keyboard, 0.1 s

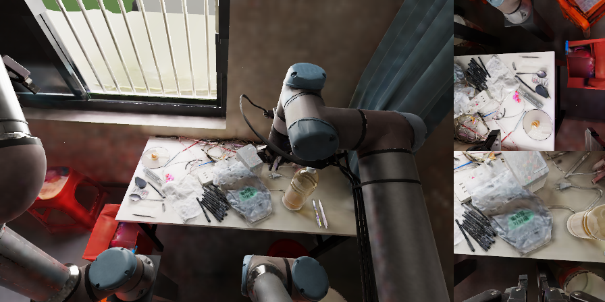R 164 509 367, 0 100 0, 100 0 -1, 14. L -590 371 510, 34 94 4, -94 34 5, 88. Camera 938, 2 77 64, 100 -3 0

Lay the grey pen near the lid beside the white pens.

R> a5 w18 q4
